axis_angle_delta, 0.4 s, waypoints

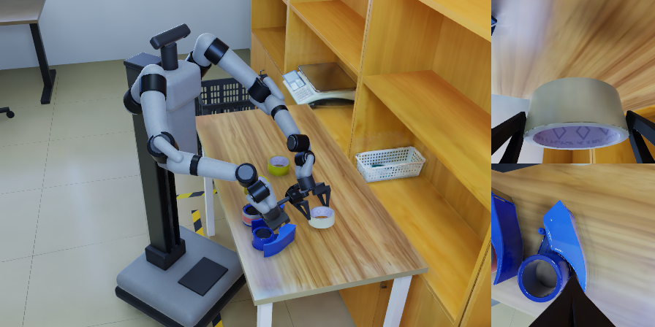R 567 -165 132, 3 47 -88, 90 -41 -18, 0. L 624 2 99, 55 -18 -81, 28 96 -2, 87. Camera 1195 -1266 1239, -47 68 -56, 82 57 0

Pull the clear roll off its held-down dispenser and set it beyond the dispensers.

left position: 1.0 0.8 -0.6; rotation: -0.42 -0.82 0.38 2.5; gripper: 7.6
